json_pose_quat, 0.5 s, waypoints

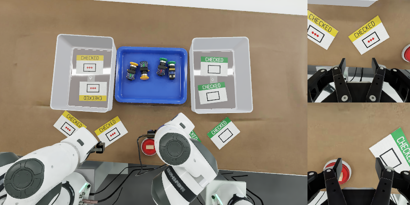R 328 -40 89, 0 0 -100, 5 -100 0, 62. L 268 244 142, 0 0 -100, 5 -100 0, 62. Camera 403 12 805, 6 1 -100, 7 -100 0
{"right": {"position": [0.328, -0.040, 0.089], "rotation": [0.000, 1.000, 0.027, -0.002], "gripper": 0.062}, "left": {"position": [0.268, 0.244, 0.142], "rotation": [0.001, -1.000, -0.027, -0.001], "gripper": 0.062}}

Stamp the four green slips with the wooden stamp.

{"right": {"position": [0.256, 0.013, 0.070], "rotation": [0.001, 1.000, 0.012, -0.001]}, "left": {"position": [0.267, 0.243, 0.142], "rotation": [0.000, -1.000, -0.027, 0.000]}}
